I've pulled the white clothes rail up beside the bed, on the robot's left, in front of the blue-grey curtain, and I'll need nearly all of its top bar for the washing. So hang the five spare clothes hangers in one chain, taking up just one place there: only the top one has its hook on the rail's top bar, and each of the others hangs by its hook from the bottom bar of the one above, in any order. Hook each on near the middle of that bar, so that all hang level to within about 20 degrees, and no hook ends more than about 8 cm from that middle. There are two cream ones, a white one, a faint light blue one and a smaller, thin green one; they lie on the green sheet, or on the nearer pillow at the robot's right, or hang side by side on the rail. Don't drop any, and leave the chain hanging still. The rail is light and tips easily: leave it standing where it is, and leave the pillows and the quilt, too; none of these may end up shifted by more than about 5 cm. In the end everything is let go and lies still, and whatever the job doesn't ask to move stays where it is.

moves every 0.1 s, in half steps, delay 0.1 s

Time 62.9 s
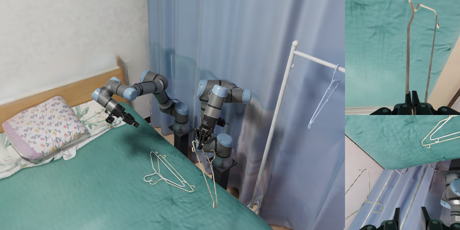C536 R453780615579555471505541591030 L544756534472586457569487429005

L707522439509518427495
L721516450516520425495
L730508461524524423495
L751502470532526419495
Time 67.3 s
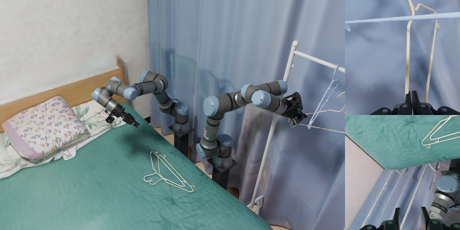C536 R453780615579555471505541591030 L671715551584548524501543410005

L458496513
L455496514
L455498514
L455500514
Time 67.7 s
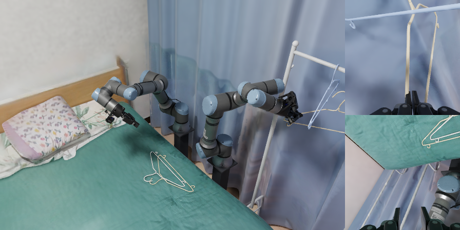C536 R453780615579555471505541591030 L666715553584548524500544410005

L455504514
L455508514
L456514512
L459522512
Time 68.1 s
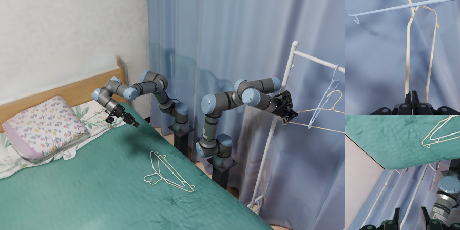C536 R453780615579555471505541591030 L660715555585548524500544410005

L464530508
L470536507
L474540505
L479544505
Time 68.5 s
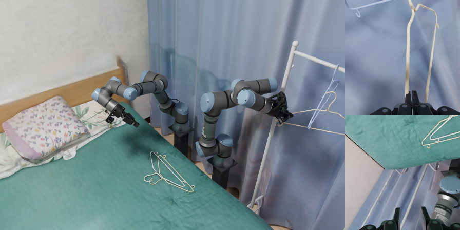C536 R453780615579555471505541591030 L656718556585548524500544410005

L483546503
L487546500
L492536501
L493536500
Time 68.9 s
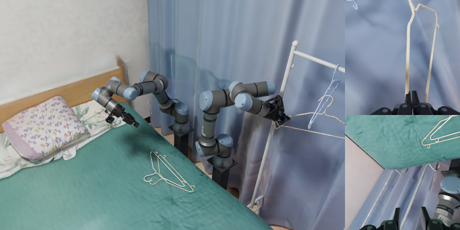C536 R453780615579555471505541591030 L654723556585548524500544410005

L494534501
L496532499
L496528499
L496526499
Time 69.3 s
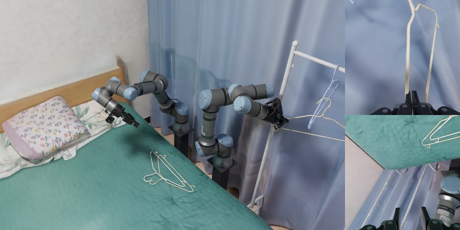C536 R453780615579555471505541591030 L653727557585548524500544410005

L496522499
L497518498
L498514499
L498510499
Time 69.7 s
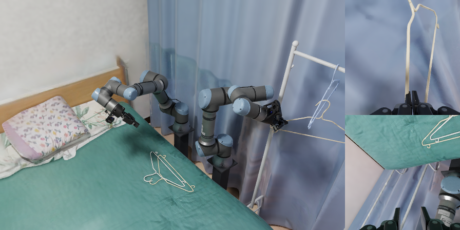C536 R453780615579555471505541591030 L653729557585548524500544410005

L498508499502500501525
L498506499502500501525
L500504497502500501525
L500504497503500500525
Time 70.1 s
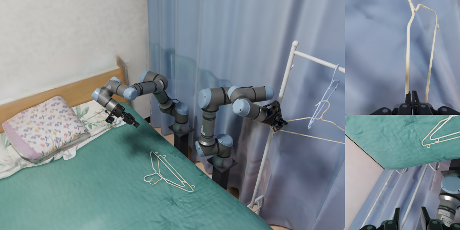C536 R453780615579555471505541591030 L653730557584548524500544410009

L500502497503500500518
hold
hold
hold
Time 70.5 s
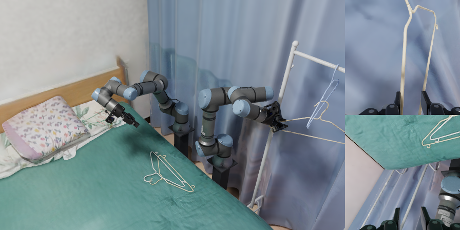C536 R453780615579555471505541591030 L653731557584548524500545411030

hold
hold
hold
hold
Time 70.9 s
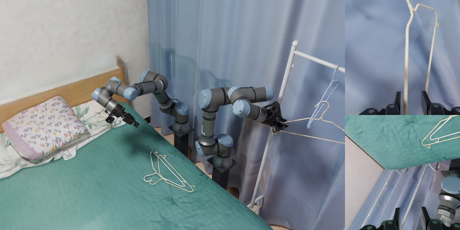C536 R453780615579555471505541591030 L653731557585547524500545411030

hold
L497498498
L492496494
L489494492
L487494488
L487494488
L486496489
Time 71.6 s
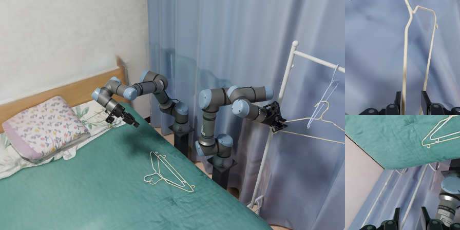C536 R453780615579555471505541591030 L652730556585547524500545411030

L487496490
L489498492
L490498493
L490498493
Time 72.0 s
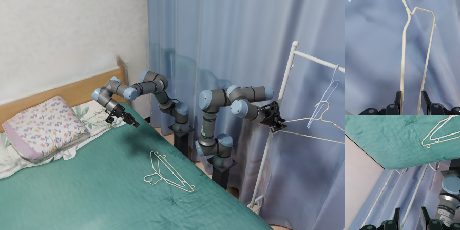C536 R453780615579555471505541591030 L650729555585547524500545411030

L492498494
L492498494
L493498492
L493498492
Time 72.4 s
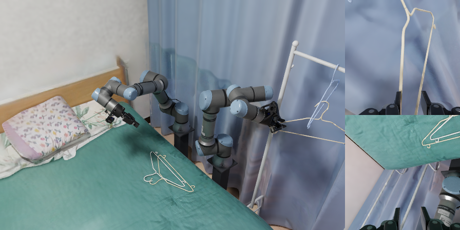C536 R453780615579555471505541591030 L649729554585547524500545411030

L493498492
L494498495
L494498495
L494498495
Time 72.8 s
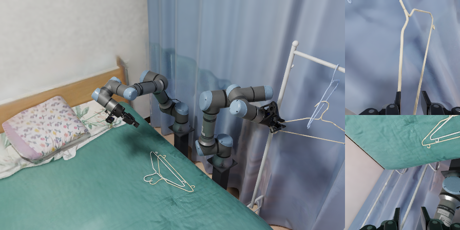C536 R453780615579555471505541591030 L648728553585547524500545411030

L494498495
L494500495
L494500495
L495500496
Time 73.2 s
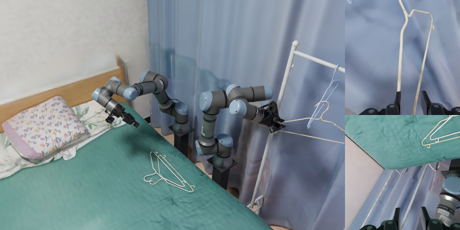C536 R453780615579555471505541591030 L648728553585547524500545411030

L497500498
hold
hold
hold
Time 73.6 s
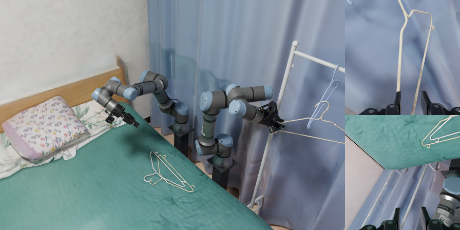C536 R453780615579555471505541591030 L647728552585547524500545411030

L491506498499502502500
L466520495501510506500
L428540494502520511500
L382566495503532520500
L334594499505546526500
L291624510509560534500
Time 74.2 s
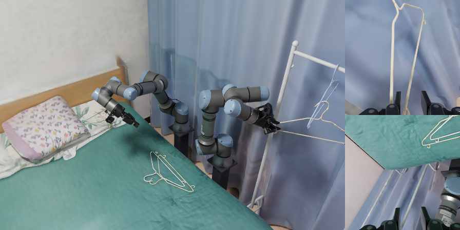C536 R453780615579555471505541591030 L640732551584551519492546411030

L327604511507550528500
L301624530510560530500
L279646550513570532500
L319622546513558527500
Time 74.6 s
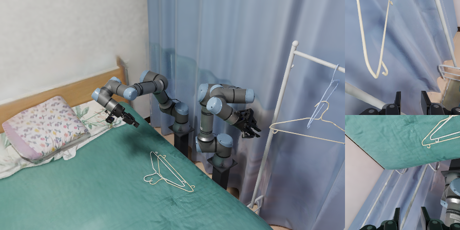C536 R453780615579555471505541591030 L617746552579561502467546418030

L292648570515570531500
L277670596518580533500
L319640583514566528500
L303664611517578530500
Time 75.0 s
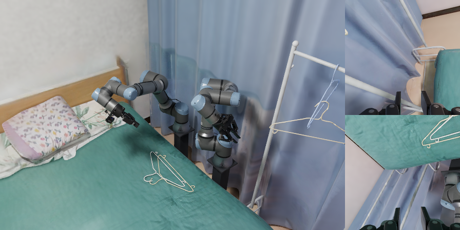C536 R453780615579555471505541591030 L591763560569571484439544434030

L359622587512558521500
L343648615515570524500
L334670643518578526500
L366640620515566521500
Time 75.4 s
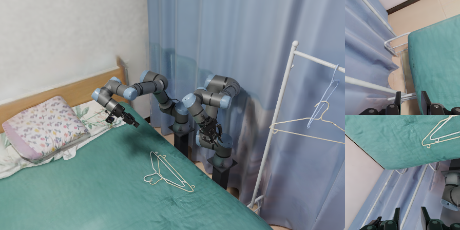C536 R453780615579555471505541591030 L571780572554579472419540457030

L364656643516572522500
L373660655516576522500
L403628625513560517500
L410630632514562518500
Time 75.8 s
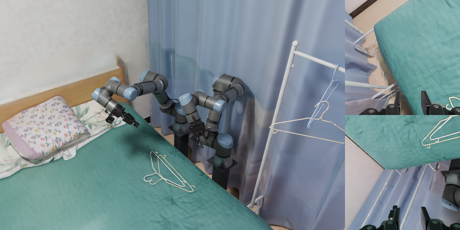C536 R453780615579555471505541591030 L554799588536586463407534486030

L423622627513558517500
L435612618512554514500
L451592596509544512500
L468562566505530506500
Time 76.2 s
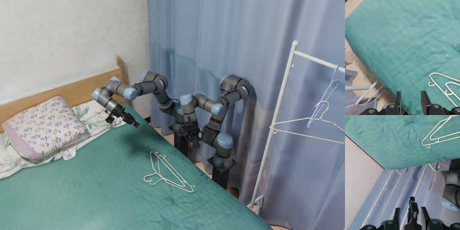C536 R453780615579555471505541591030 L544813603521590461404527511030

L483538540504518505500
L492520521500510503500
L497510510
L499506504
